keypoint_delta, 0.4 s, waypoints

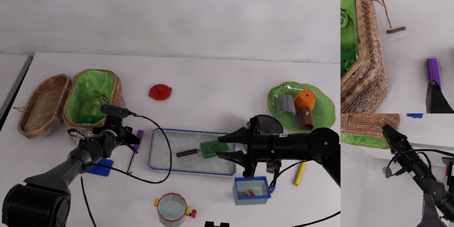R 126 666 422, -85 46 28, -22 17 -96, 34. L -140 832 591, 19 68 71, 96 2 -27, 25. Camera 957, 0 78 62, 100 0 0

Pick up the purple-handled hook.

R500500500499501496501499504 L521571490491492511499494505
